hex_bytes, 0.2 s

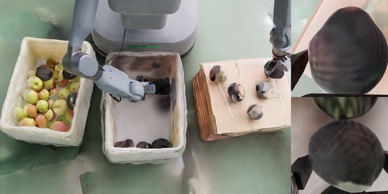R 20 1882 739, 14 90 42, 9 41 -91, 87. L 680 1703 759, 17 98 -12, -74 4 -67, 101. Camera 1924, 2 94 34, 100 -2 0

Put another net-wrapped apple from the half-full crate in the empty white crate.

7F481B834800800800412800800800800800800014
